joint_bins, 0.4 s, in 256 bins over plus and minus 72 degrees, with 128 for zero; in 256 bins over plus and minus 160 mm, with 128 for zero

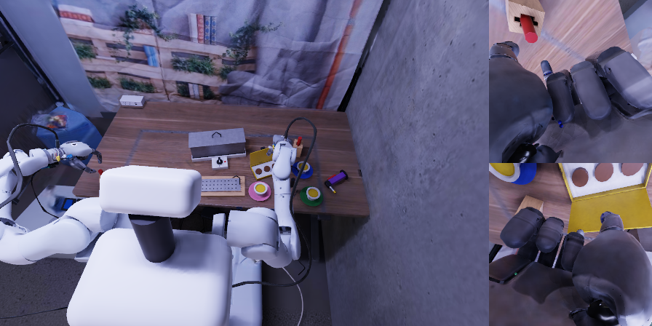R joints -53 -19 1 -118 -68 -14 62, 577 -266 132, 10 16 -98, -89 46 -2, 40, tips -53 -139 241, -48 -186 240, -19 -135 144, 4 -133 147, 21 -137 140. L joints 90 65 -42 -77 27 -58 -23, 378 535 169, 4 9 -100, 100 -8 3, 39, tips -83 142 217, -83 190 217, -35 142 114, -14 141 109, 7 145 107. Camera -238 -211 1100, 60 6 -80, 10 -100 0

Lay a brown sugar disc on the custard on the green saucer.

127 114 134 160 153 172 105 117 128 128 128 128 127 128 128 128 128 128 128 128 128 128 128 128 128 128 128 128 128 128 109 128 128 128 128 128 128 128 128 128 128 128 128 128 128 128
